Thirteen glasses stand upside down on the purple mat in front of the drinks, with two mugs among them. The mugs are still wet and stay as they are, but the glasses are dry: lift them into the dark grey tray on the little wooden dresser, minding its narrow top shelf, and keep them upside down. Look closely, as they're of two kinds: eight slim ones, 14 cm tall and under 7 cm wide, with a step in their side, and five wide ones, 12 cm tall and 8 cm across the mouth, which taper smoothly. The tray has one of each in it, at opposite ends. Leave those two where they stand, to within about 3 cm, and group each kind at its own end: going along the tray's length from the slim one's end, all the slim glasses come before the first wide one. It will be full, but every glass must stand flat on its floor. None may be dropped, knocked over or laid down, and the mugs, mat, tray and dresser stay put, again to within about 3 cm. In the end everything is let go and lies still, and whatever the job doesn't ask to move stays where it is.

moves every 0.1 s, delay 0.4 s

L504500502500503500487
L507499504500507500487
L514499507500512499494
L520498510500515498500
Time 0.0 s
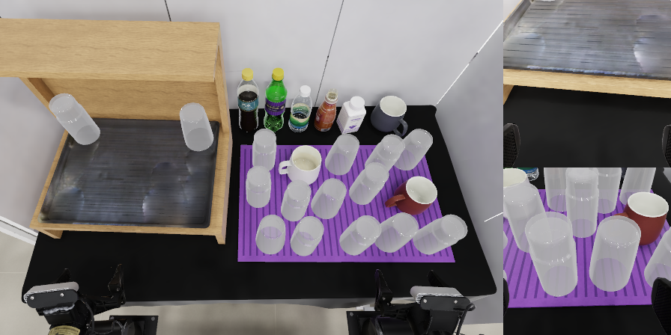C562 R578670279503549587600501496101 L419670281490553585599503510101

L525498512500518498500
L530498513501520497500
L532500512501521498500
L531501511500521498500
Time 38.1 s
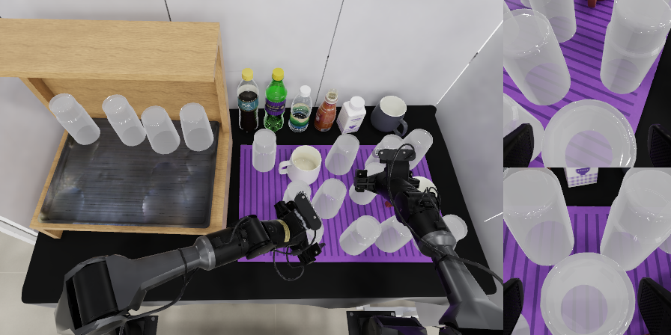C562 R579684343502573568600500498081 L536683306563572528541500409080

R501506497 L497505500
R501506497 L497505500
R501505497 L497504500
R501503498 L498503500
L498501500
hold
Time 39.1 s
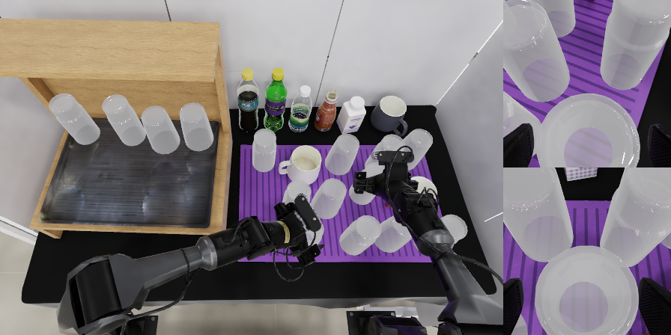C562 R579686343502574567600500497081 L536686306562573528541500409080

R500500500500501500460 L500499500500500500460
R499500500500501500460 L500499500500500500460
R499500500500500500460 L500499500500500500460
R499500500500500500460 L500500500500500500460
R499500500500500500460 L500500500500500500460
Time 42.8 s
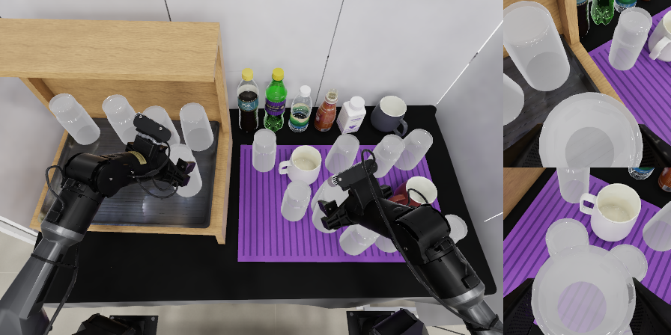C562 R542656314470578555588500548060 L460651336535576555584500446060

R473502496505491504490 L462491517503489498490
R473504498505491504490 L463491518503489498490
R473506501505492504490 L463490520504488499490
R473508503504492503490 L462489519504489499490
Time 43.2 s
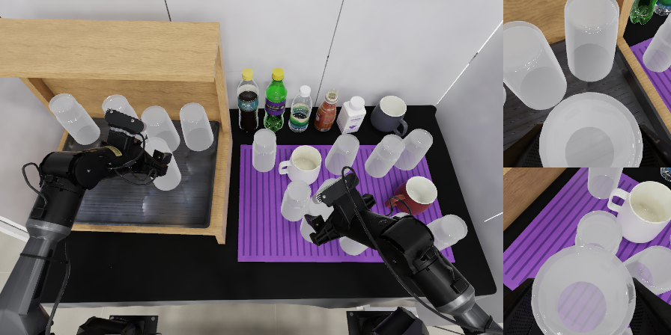C562 R535661310464578551581500558060 L446651341528576559591499458060

R472508504504493503490 L461488519504489499490
R472508504504493504490 L461488519504489499490
R472509505504494504490 L461489519504489499490
R473509506504494504490 L461490518504489499490
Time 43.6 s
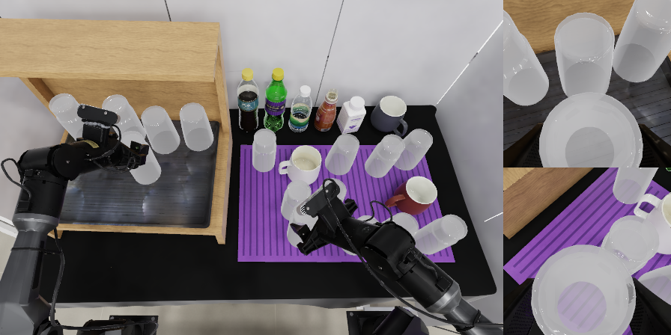C562 R527666308458577548575500566060 L433652345520576562596499471060

R480502505504496504490 L475490513504493499490
R482500505504497504490 L478489513504493500490
R481499504504497504490 L479489514504494500490
R481500504503497504490 L478488515505494500490
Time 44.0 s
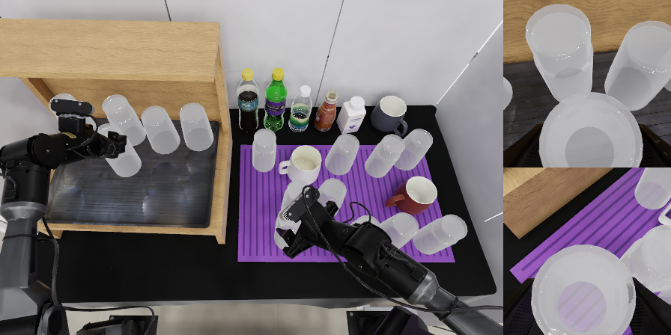C562 R520673308455577545570500571060 L419652350511576564599499484060

R486497504503498504490 L483489511504495500490
R488496505503498503490 L487489512504496500490
R488495504503498504490 L489489513505497500490
R487495504504498504490 L490489513505497500490
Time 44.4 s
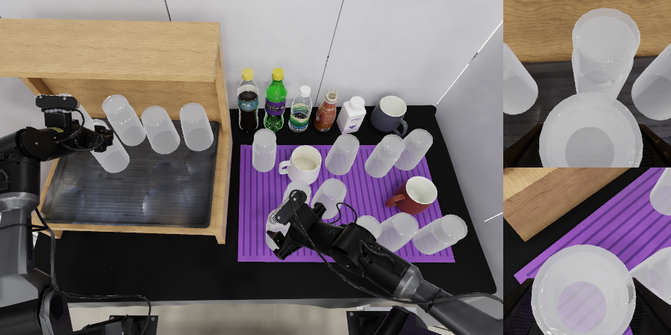C562 R515677308453577543568500574060 L411652354507576564600499491060

R488494504504498504490 L491490512505497500490
R489493504503498504490 L491488512505497500490
R490493504503498504490 L492487512505497500490
R489493504503498504490 L492487512505497500490
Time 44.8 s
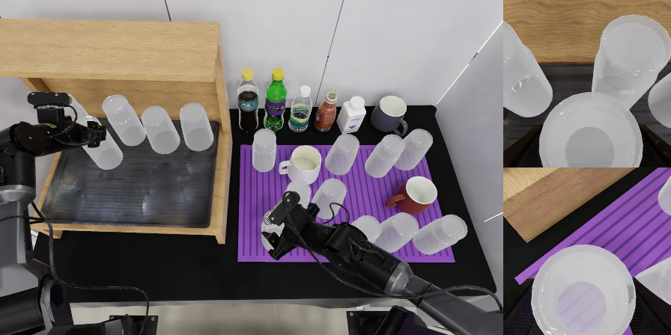C562 R513680308452577543567500575060 L406653356505576564600499494060

R489493504503499504490 L492487511505497500490
R491491503503499504490 L493487508505497500490
R493490503503499504490 L495487506505498501490
R494489503504500504490 L497487505505498501490
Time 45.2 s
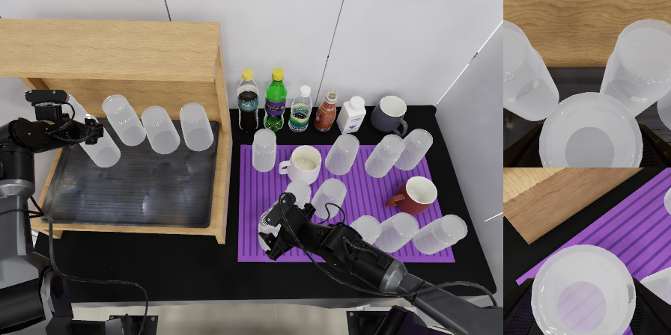C562 R511681309452577542565500576060 L404654358504577564600498496060

R494489503503500504490 L498487505505499501490
R494489503503500504490 L498487505505499501490
R496490503503500503490 L498487505505499501490
R496491502502500503490 L498488504504499500490
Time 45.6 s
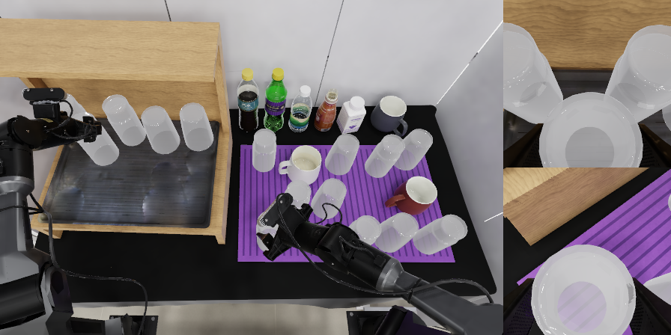C562 R510682309451577541565500576060 L403654360503577564600498498060

R497493502 L499491503503499500490
R498494502 L500495501
R499495501
R500497500
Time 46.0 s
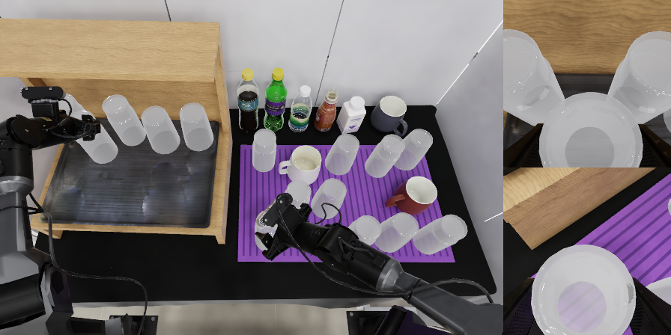C562 R509682309450576542565500576060 L402653360502575566600499498060

hold
hold
hold
hold
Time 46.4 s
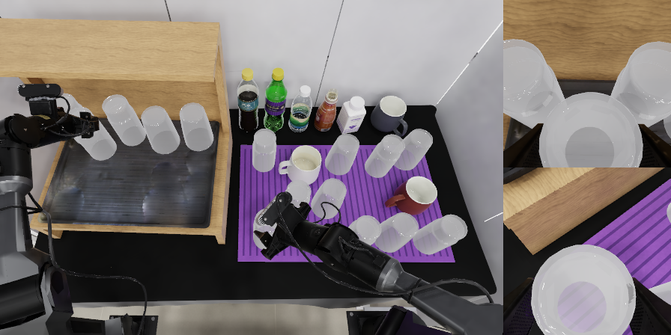C562 R508680309449574543565500576060 L402651361502574567600499499060

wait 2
R498505499 L499505502
R496510499 L498509504
R495512498 L498512505
R496516498 L498514504500501501490
R497518498 L498515504
R498519498500500498490 L498515504
R499518499 L498515503
